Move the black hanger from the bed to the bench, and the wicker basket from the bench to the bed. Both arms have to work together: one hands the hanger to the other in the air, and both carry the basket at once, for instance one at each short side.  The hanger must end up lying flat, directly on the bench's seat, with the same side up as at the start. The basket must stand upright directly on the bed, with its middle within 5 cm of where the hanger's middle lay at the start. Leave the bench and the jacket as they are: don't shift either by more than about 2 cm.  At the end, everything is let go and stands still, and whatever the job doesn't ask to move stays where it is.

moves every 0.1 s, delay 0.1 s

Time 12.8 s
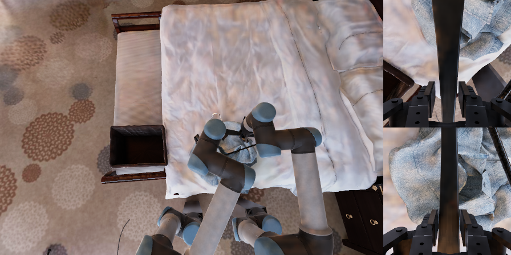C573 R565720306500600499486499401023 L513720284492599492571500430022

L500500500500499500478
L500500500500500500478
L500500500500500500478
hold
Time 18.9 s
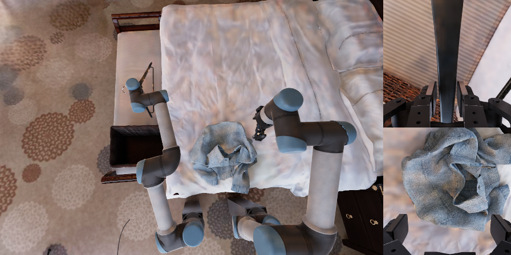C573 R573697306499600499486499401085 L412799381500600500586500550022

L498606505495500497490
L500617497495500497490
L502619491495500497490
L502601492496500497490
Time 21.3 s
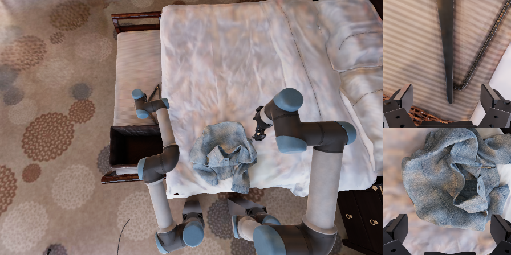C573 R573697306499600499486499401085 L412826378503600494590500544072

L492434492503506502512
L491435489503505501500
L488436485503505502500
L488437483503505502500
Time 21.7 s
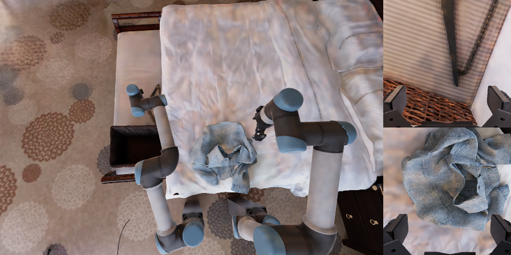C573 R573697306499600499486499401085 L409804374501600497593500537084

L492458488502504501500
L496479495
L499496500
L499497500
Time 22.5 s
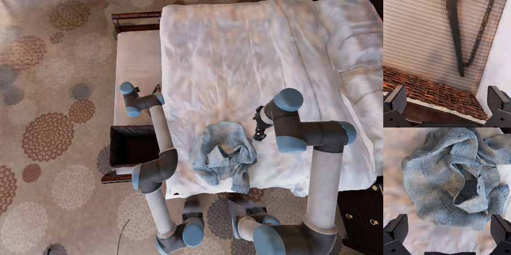C573 R573697306499600499486499401085 L407794371500600499594500534084

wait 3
L490501495
L466504479501503499500
L435508456501506498500
L411511434502509496500
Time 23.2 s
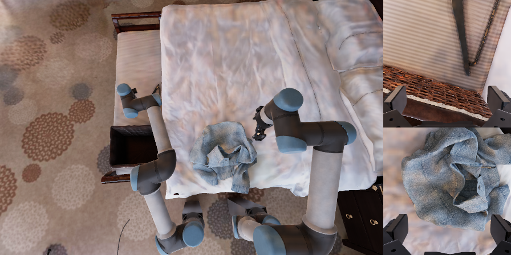C573 R573697306499600499486499401085 L396795364502600499595499530084

L400511418503510496500
L402511408504511496500
L415509409504510497500
L434507422503508498500
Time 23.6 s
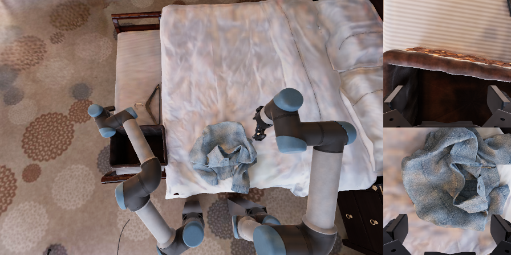C573 R573697306499600499486499401085 L360800333507600502598493518084

L459503448503505499500
L482500476502503500500
L496497495
L500497501
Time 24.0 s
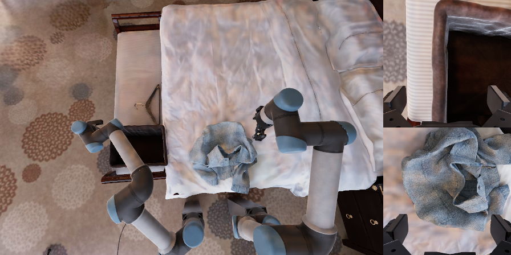C573 R573697306499600499486499401085 L350802319508600504599492513084

L501497501
L501498500
L501498500
L500498501
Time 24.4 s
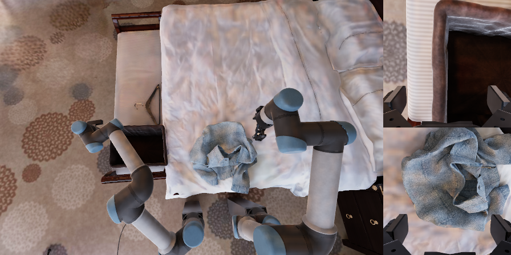C573 R573697306499600499486499401085 L350802319508600504599492513084

hold
hold
hold
hold
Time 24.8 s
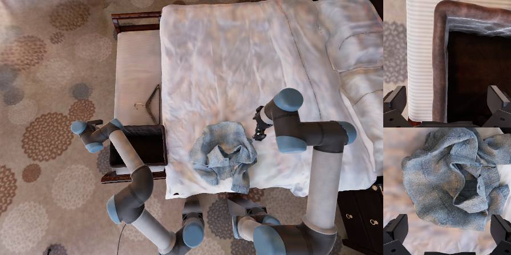C573 R573697306499600499486499401085 L350801320508600505599492513084

hold
L499518502
L497552504
L497566504
L499545502
L500516500
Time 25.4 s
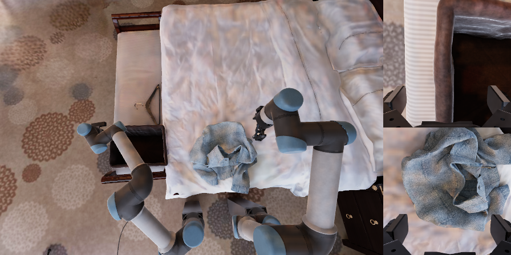C573 R573697306499600499486499401085 L349818321507600505599492513084

L501504500
L501504500
L501504500
L500504500
L500503500
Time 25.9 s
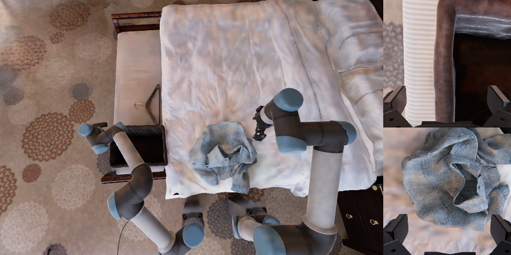C573 R573697306499600499486499401085 L349818321507600505599492513084

L500502500
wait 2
R498502503500499500500
R491509510501495499500
R480519521502489498500
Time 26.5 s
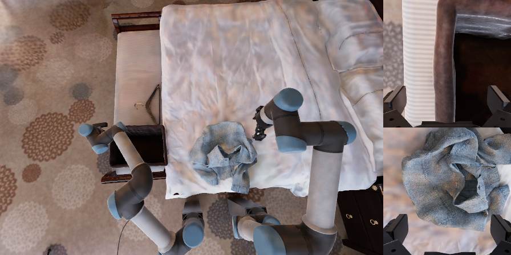C573 R573697307499600499488499401085 L349819321508600505599492513084

R467530531504482498500
R455540538505476498500
R442550541506471497500
R430559540506468496500
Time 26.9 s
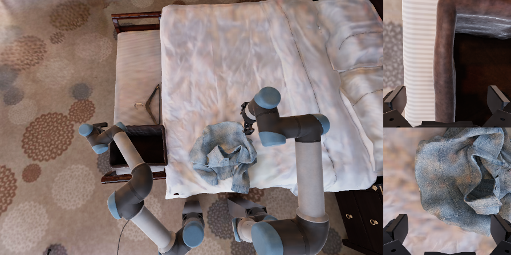C573 R561708318501600505511505401085 L349819321508600505599492513084

R418566536507465495500
R409573529508462495500
R401578520509460494500
R396582508509460494500
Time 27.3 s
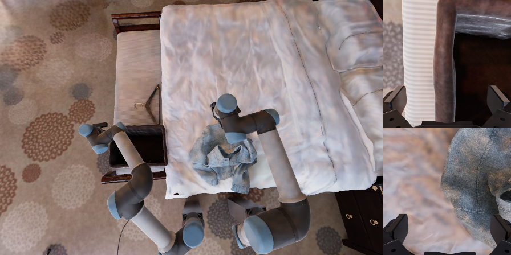C573 R526735332502598518559513420085 L349819321508600505599492513084

R394583495509460494500
R396583483509461494500
R401581472509463494500
R409578464509465494500
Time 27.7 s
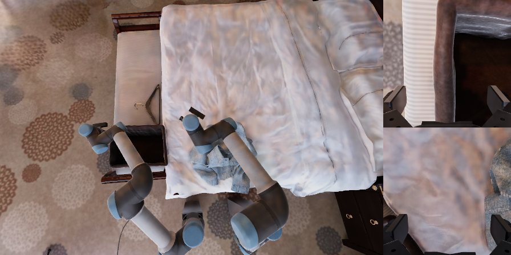C573 R489764328497595530590515460085 L349819321508600505599492513084

R418572457509467494500
R430565455508470494500
R441556455507475495500
R455546460506480496500
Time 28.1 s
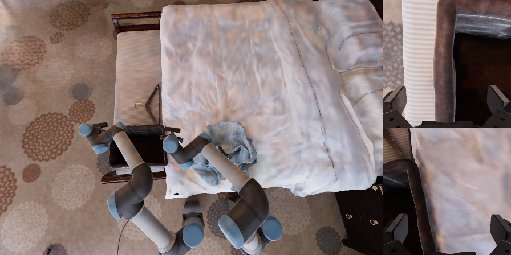C573 R462788313490592538599511499085 L349819321508600505599492513084

R467535468504485497500
R481523479502490498500
R491512489501496499500
R497506495
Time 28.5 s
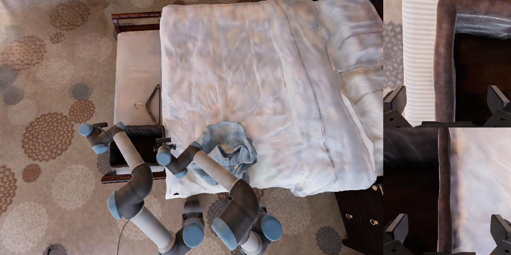C573 R453796305487591540599509513085 L349819321508600505599492513084

R498504497
R498504498
R498504498
R499504498
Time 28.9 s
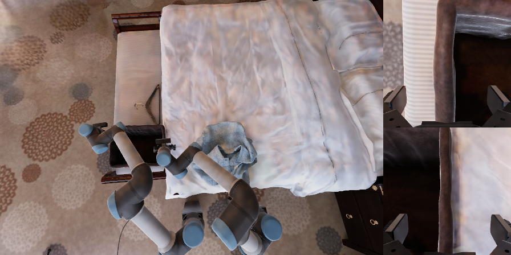C573 R453797305487590541599509513085 L349819321508600505599492513084

R499502498
hold
hold
hold
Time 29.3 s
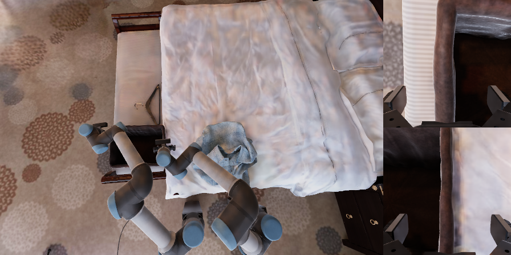C573 R453797304487591540599508513085 L349819321508600505599492513084

hold
R496522496
R491563486
R491579480
R496552486
R500516495
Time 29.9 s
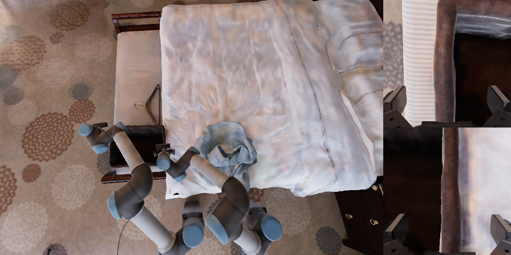C573 R450816300487591540599508513085 L349819321508600505599492513084

hold
hold
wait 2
R500499500500500500460 L500500500500500500460
R500499500500500500460 L500500500500500500460
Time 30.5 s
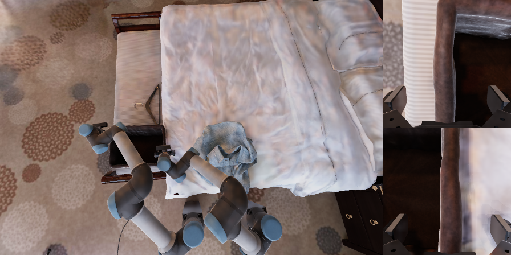C573 R450818299487591540599508513083 L349819321508600505599492513082

R500499500500500500460 L500500500500500500460
R500499500500500500460 L500500500500500500460
R500499500500500500472 L500500500500500500471
R500498500500500500482 L500499500500500500483
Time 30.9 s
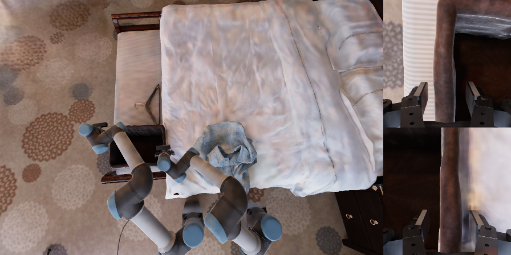C573 R450819299487591540599508513035 L349819321508600505599492513034

R500498500500500500495 L500499500500500500495
hold
hold
hold
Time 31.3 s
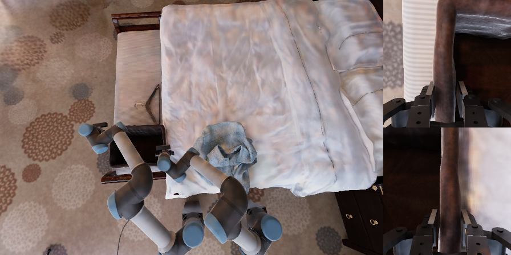C573 R450818299487591540599508513022 L349819321508600505599492513022

R499499501500500500495 L500499500500500500495
R500499501500500500495 L500499500500500500495
R500499500500500500493 L500499500500500500493
hold
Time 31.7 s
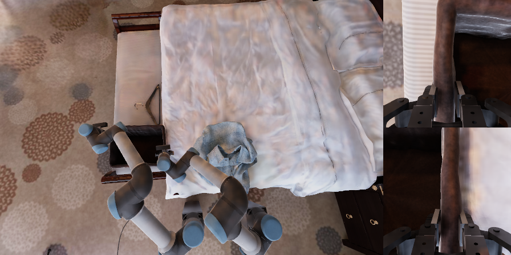C573 R450818299487591540599508513017 L349819321508600504599492513017

hold
hold
R500500501500500500485 L500499500500500500485
R500500501500500500485 L499499500500500500485
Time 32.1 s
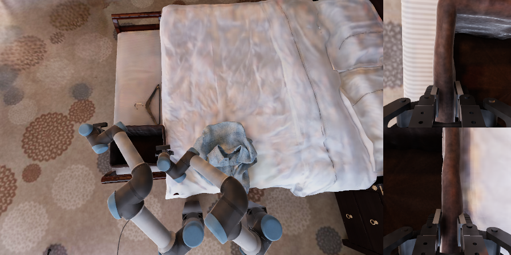C573 R450818299487591540599508513014 L349819321508600504599491513014

R500500500500500500486 L499499500500500500485
R500500500500500500487
R500500500500500500487
hold
R500488500 L499487499
R499476500 L498474499
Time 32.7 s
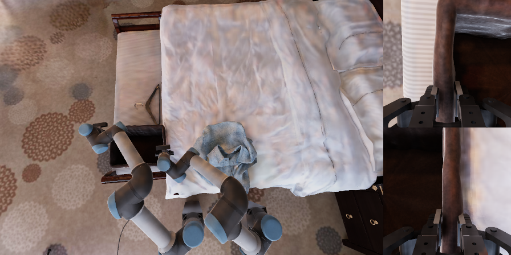C573 R450817299487591540599508513013 L349818321508600504599491513014

R498457501 L497455500
R497446501 L496444500
R498436500 L497434499
R498434499 L497430498
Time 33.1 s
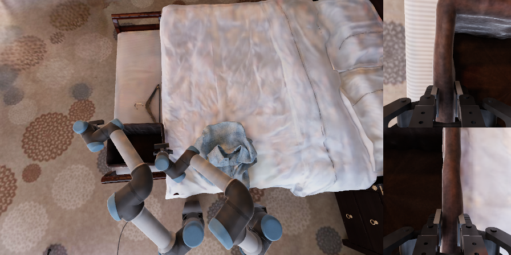C573 R450800299488591540599508513013 L349801321509600504599491512014

R499432498 L498428498
R500432498 L499428497
R508433497 L507430496
R515435498 L514431496
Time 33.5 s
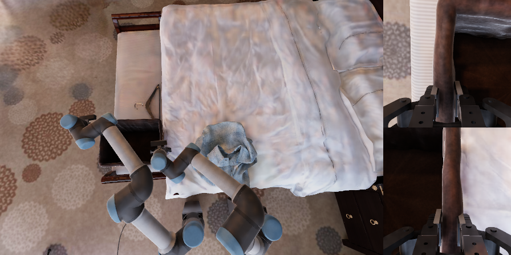C573 R451776298487591540599508513013 L350777320509600504599491512014

R531443499 L530439497
R542450500 L541446499
R551456500 L550452499
R552458500 L551454499
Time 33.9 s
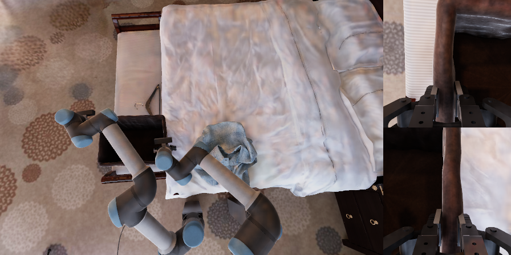C573 R464757297487591540599508513013 L363758320509600504599491512014

R553460501 L553456499
R554460501 L553457499
R554460501 L553457499
R554460500 L554457499
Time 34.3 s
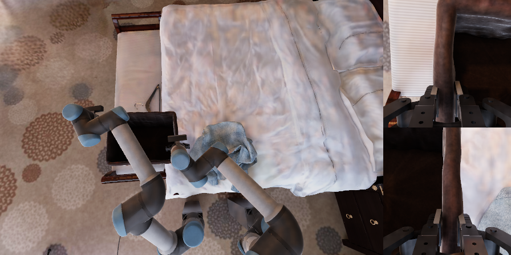C573 R484743297487591540599508513013 L383744319508600504599491513014

R554461500 L554458499
R554461500 L554458499
R554461500 L554459498
R554461500 L554458498
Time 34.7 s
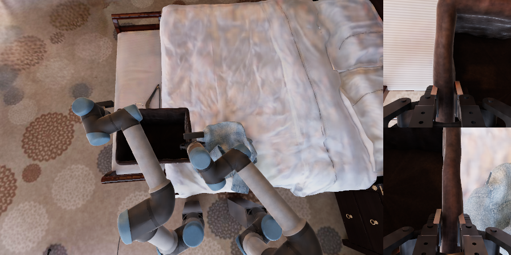C573 R503728297487591540599508513013 L402729319508600504599491513014

R553462500 L554459498
R553462500 L553459499
R553461500 L554459498
R553460500 L554457498
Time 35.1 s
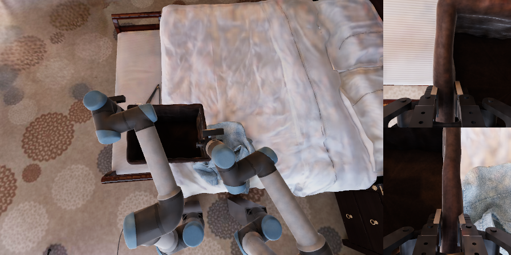C573 R523714297487591540599508513013 L422716319508600504599491513014

R553460500 L554457498
R553460500 L554458499
R554461500 L555459498
R554461500 L555459498
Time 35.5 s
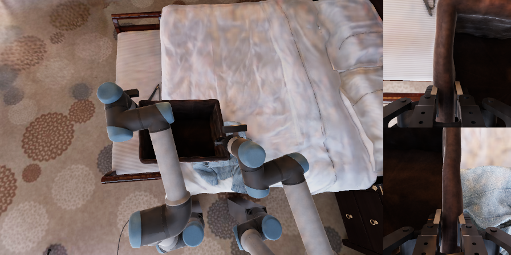C573 R543700297487591540599508513013 L441701319508600504599492513014

R534475500 L535473498
R514489500 L515487499
L500497498
L500497498
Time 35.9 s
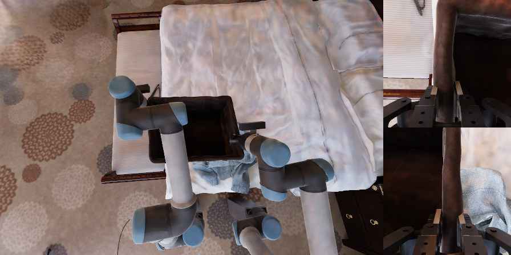C573 R551695296487591540599508513013 L450695319508600504599492513014

L500497498
L500498499
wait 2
R505498500 L506498500
R511497500 L512497500
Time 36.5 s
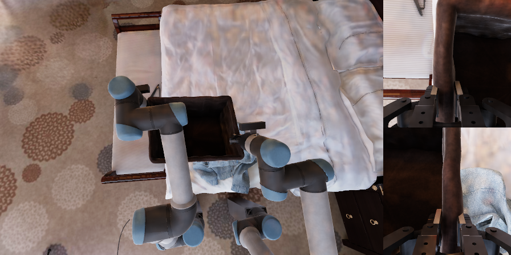C573 R552694296487591540599508513013 L450695319508600504599492513014

R515496500 L517496499
R515497500 L517497499
R515497500 L517497499
R515497500 L518497500
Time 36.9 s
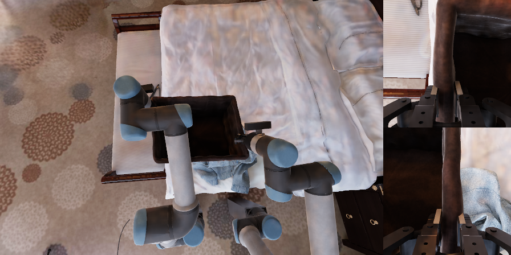C573 R557693296487591540599508513013 L455694318508600504599492513014

R515497500 L518497500
R515497500 L518498500
R509498500 L512499500
R509500500 L512500500
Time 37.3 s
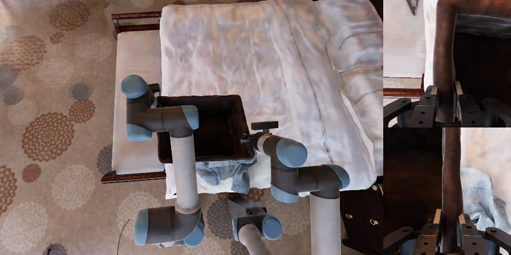C573 R562692296487591540599508513013 L461693318508600505599492513014

R511502499 L514502499
R515503499 L519503499
R515503499 L518503499
R515503500 L518503500
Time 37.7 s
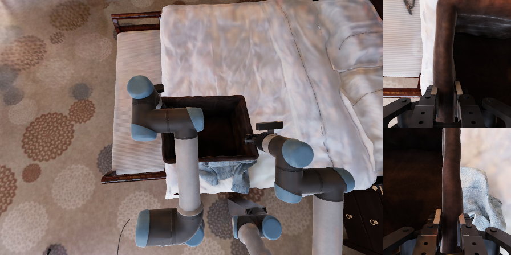C573 R568693296488591540599508513013 L466693318508600505599492513014

R515503500 L518503500
R515503500 L519503500
R515503500 L518503500
R509502500 L513502500
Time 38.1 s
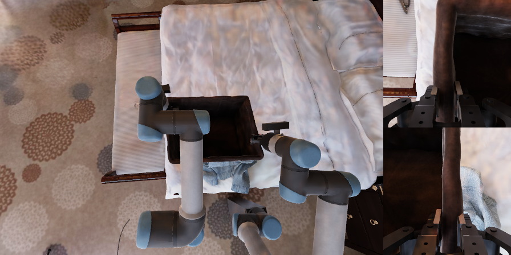C573 R574694296488591540599508513013 L472694318508600505599492513014

R509503499 L513502500
R511503499 L514503499
R515504499 L518504499
R515503500 L518504500
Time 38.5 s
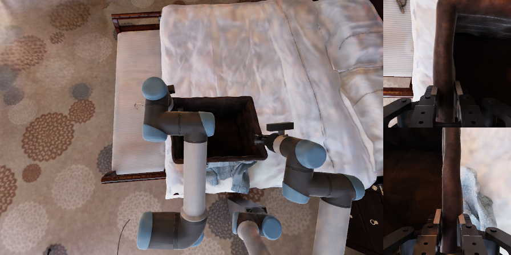C573 R577694296487591540599508513013 L476695318508600504599492513014

R515504500 L518503500
R515504500 L518503500
R515504499 L518503499
R515504499 L518504500
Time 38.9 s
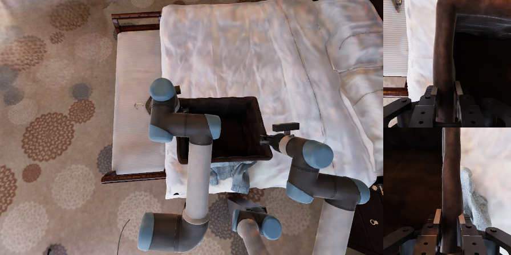C573 R584696296487591540599508513013 L483696318508600504599492513014

R509503500 L513503500
R509503500 L512503500
R511503500 L514502500
R515503499 L518503500
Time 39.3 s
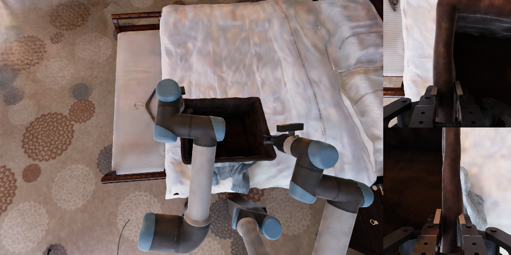C573 R589697296487591540599508513013 L487697318508600504599492513014

R515503500 L518503500
R515504500 L518504499
R515504500 L518504499
R515504499 L518504499
